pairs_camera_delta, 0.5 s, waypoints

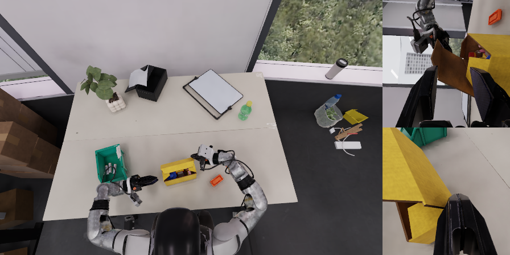R 7 131 875, -85 0 53, 26 -86 43, 0. L -154 220 823, 97 -24 12, 1 47 88, 35. Camera 1002, 0 -43 -90

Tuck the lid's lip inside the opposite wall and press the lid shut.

R: position x=+5 y=+8 z=-53 rotation rx=-1.1 ry=+3.4 rz=-0.6 | L: position x=+0 y=+0 z=+0 rotation rx=+0.0 ry=+0.1 rz=+0.0 grip=+1
